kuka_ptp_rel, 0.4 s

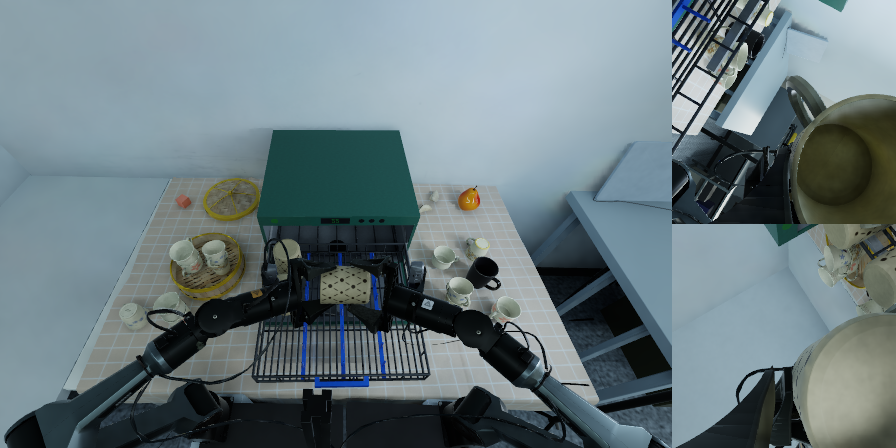R joints 44 54 -46 59 22 55, 189 -32 337, 44 86 -25, -51 0 -86, 100. L joints -44 55 -47 -61 22 -52, 192 24 338, 43 -87 -25, 49 0 87, 76. Camera -97 12 897, 62 0 -78, 2 -100 2

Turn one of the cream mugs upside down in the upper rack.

R: PTP_REL {A1 0.01, A2 0.01, A3 0.07, A4 1.43, A5 -0.39, A6 -1.57}
R: GRIP(63.8)
L: PTP_REL {A1 0.00, A2 0.00, A3 0.01, A4 0.01, A5 -0.04, A6 0.08}
L: GRIP(66.2)
